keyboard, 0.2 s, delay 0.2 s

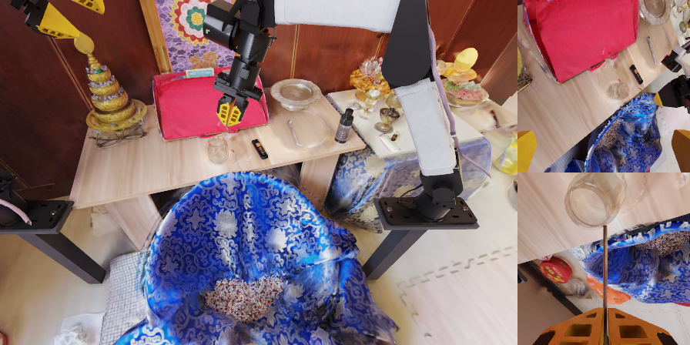R -66 348 469, -35 90 -26, 93 30 -21, 1. L -326 164 529, 54 77 33, 84 -50 -21, 90. Camera 500, 1 75 67, 100 -1 0

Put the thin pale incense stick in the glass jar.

R> a9 r3 k7 e4 l1 x1
